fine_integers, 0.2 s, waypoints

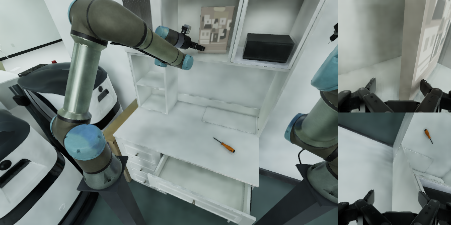R 380 -500 670, 48 2 -88, -3 100 1, 88. L 715 18 542, 57 -72 -40, -79 -62 0, 88. Camera -313 119 870, 76 8 -65, 8 -100 -4
38034,-49990,67013,-388,26418,181,8759,71500,1837,54155,20605,-10055,13521,8759

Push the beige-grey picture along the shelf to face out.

38035,-49990,67014,-387,26418,182,8760,73847,1840,54059,20863,-9911,13565,8760
